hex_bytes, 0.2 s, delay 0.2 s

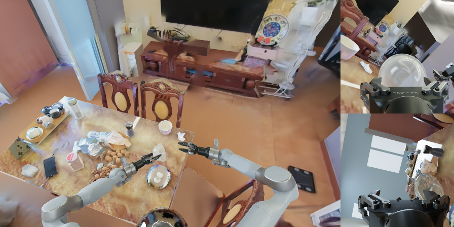R 60 964 628, -96 4 28, 10 97 21, 100. L -69 1079 644, 81 6 59, 46 -68 -57, 97. Camera 1263, 1 73 68, 100 -1 0

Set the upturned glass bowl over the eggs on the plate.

80080080080080080000679D80C7D57ED69592042D
